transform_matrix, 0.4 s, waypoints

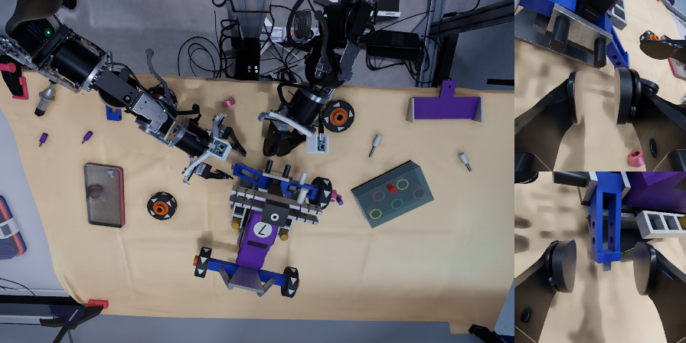R 320 -48 85, 61 68 -40, 79 -45 42, 52. L 284 39 92, 87 -41 -28, -19 -79 58, 26. Camera 120 12 679, 34 -2 -94, -2 100 -2
right matrix: -0.106 0.787 0.607 0.320 0.574 -0.450 0.684 -0.048 0.812 0.421 -0.404 0.085; gripper: 0.052
left matrix: 0.464 -0.189 0.866 0.284 0.446 -0.794 -0.412 0.039 0.765 0.578 -0.284 0.092; gripper: 0.026

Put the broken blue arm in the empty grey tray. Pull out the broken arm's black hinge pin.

right matrix: -0.110 0.787 0.607 0.320 0.581 -0.444 0.682 -0.048 0.806 0.428 -0.409 0.081
left matrix: 0.459 -0.196 0.867 0.285 0.444 -0.794 -0.414 0.039 0.769 0.575 -0.277 0.094
